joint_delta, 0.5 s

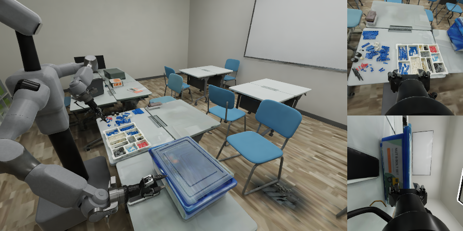R joints -93 26 38 58 -27 28 31, 442 -730 129, 99 -7 -15, 15 -1 99, 66. L joints -33 -68 79 -136 -150 -28 -77, 300 -14 154, 40 -13 -91, -5 -99 12, 87. Camera 234 -1170 754, 44 76 -48, 86 -51 0

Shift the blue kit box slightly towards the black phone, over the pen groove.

R190532742688526454510518 L500500500500500500500499
